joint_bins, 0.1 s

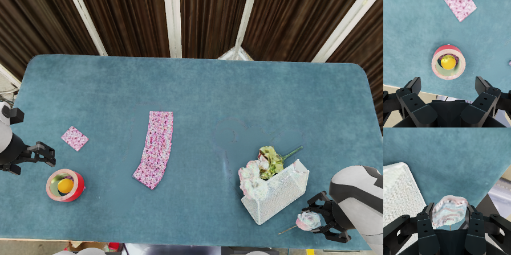R joints -32 -10 -18 -171 7 141 -33, 162 -404 66, -13 35 -93, -93 -37 -1, 45. L joints 34 -26 -11 -161 -6 126 -31, 281 375 183, -16 -7 -99, 25 -97 3, 85. Camera 154 -39 846, 35 0 -94, 2 -100 1

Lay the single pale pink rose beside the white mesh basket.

128 130 127 128 129 130 128 14 128 128 128 128 128 128 128 254
